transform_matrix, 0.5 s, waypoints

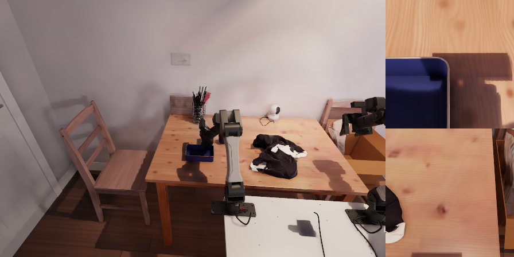R 335 -299 232, 72 2 -69, 3 -100 0, 74. L 431 458 29, -1 73 -68, 100 0 -2, 1. Camera -601 446 852, 83 6 -55, 7 -100 0
right matrix: 0.692 0.029 0.722 0.335 0.020 -1.000 0.021 -0.299 0.722 0.000 -0.692 0.232; gripper: 0.074
left matrix: 0.015 1.000 -0.015 0.431 0.679 0.001 0.734 0.458 0.734 -0.021 -0.679 0.029; gripper: 0.001

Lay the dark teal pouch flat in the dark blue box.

left matrix: 0.018 1.000 -0.017 0.430 0.688 0.000 0.726 0.456 0.726 -0.024 -0.687 0.026; gripper: 0.030
